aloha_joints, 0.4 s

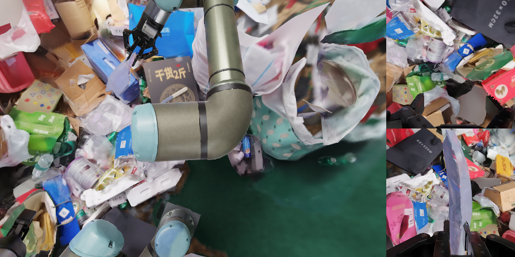R joints 23 -102 110 -60 -53 -3, 366 -322 613, 37 69 -62, 85 1 52, 19. L joints 73 -125 113 -103 -81 -14, 378 279 716, 45 3 -89, -1 100 3, 87. Camera 12 -14 1308, 8 -21 -98, -94 -35 0
[1.268, -2.190, 1.968, -1.806, -1.416, -0.253, 1.00, 0.399, -1.787, 1.920, -1.047, -0.925, -0.053, 0.22]

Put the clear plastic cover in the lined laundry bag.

[1.268, -2.190, 1.968, -1.806, -1.416, -0.253, 1.00, 0.143, -1.691, 1.707, -0.857, -1.138, 0.054, 0.00]
